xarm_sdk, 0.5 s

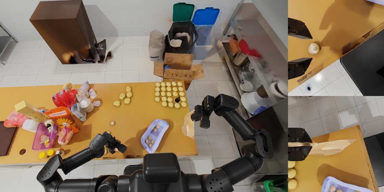R 393 -312 240, 0 0 -100, 27 96 0, 9. L 245 285 63, 0 0 -100, -83 56 0, 50. Camera 53 54 1228, 49 0 -87, -4 -100 -2
right.set_servo_cartesian([393.0, -312.2, 239.8, -179.9, 0.1, 164.2])
right.set_gripper_position(69)
left.set_servo_cartesian([244.8, 285.2, 63.3, -180.0, 0.3, -124.3])
left.set_gripper_position(396)

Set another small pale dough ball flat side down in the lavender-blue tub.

right.set_servo_cartesian([393.0, -312.0, 239.9, -179.9, 0.1, 164.3])
right.set_gripper_position(0)
left.set_servo_cartesian([243.3, 285.9, 28.8, -179.9, 0.1, -124.1])
left.set_gripper_position(404)
